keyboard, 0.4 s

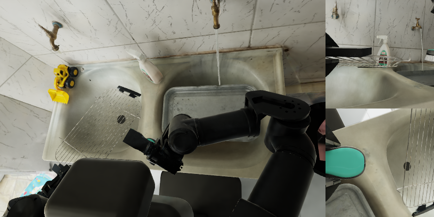R -254 741 79, -42 88 23, 53 3 85, 50. L -652 741 5, 52 7 85, 2 100 -10, 14. Camera 867, -28 91 29, 96 29 0

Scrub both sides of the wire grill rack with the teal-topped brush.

R> a34 f42 s13 i1 q6 l2 x48 L> a23 f40 w16 k8 q8 j3 x14
